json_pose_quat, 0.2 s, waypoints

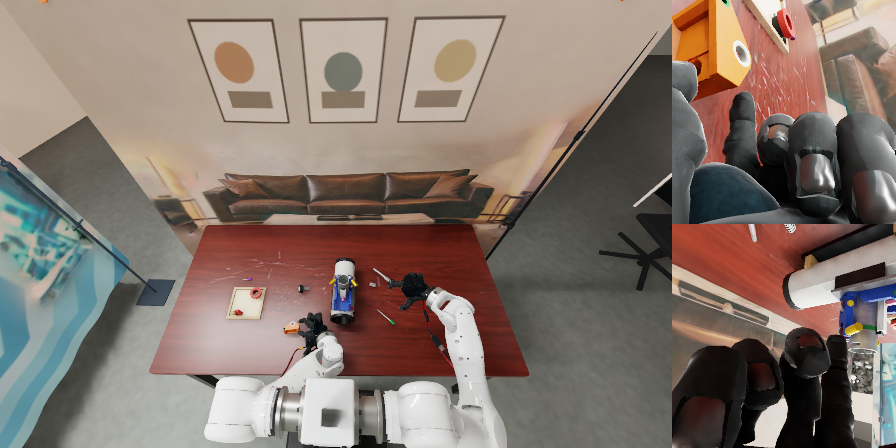R 410 -246 246, -14 40 -91, -94 -33 0, 72, tips -77 -109 163, -51 -199 171, -30 -151 102, -14 -149 95, -2 -130 70. L 354 169 46, 1 87 -50, 100 0 2, 32, tips -28 134 202, -12 166 191, -1 133 118, 2 131 100, 14 126 83. Camera -71 -30 1282, 63 4 -77, 4 -100 -2
{"right": {"position": [0.410, -0.246, 0.246], "rotation": [0.126, -0.797, 0.563, 0.177], "gripper": 0.072, "thumb": [-0.077, -0.109, 0.163], "index": [-0.051, -0.199, 0.171], "middle": [-0.030, -0.151, 0.102], "ring": [-0.014, -0.149, 0.095], "little": [-0.002, -0.130, 0.070]}, "left": {"position": [0.354, 0.169, 0.046], "rotation": [0.348, -0.609, -0.615, -0.361], "gripper": 0.032, "thumb": [-0.028, 0.134, 0.202], "index": [-0.012, 0.166, 0.191], "middle": [-0.001, 0.133, 0.118], "ring": [0.002, 0.131, 0.100], "little": [0.014, 0.126, 0.083]}}

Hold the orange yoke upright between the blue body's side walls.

{"right": {"rotation": [0.124, -0.799, 0.561, 0.177], "gripper": 0.074, "thumb": [-0.076, -0.110, 0.164], "index": [-0.051, -0.198, 0.171], "little": [-0.003, -0.130, 0.070]}, "left": {"position": [0.349, 0.173, 0.040], "rotation": [0.351, -0.609, -0.615, -0.356], "gripper": 0.031}}
